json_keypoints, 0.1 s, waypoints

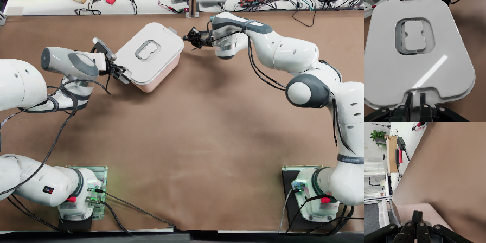R 728 40 105, 39 81 -44, -20 -39 -90, 0. L 495 333 184, 39 -43 -81, -73 -68 1, 11. Camera -46 37 1051, 32 2 -95, 0 -100 -2
{"right": {"points": [681.9, -57.5, 158.2, 730.4, 43.6, 114.3, 726.4, 35.7, 96.3]}, "left": {"points": [448.5, 384.9, 282.3, 483.9, 322.8, 184.7, 506.6, 344.0, 184.3]}}

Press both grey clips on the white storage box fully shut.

{"right": {"points": [694.2, -26.8, 160.3, 746.4, 73.4, 118.4, 742.5, 65.8, 100.2]}, "left": {"points": [394.3, 425.5, 279.8, 433.9, 362.3, 184.5, 456.7, 384.6, 184.5]}}
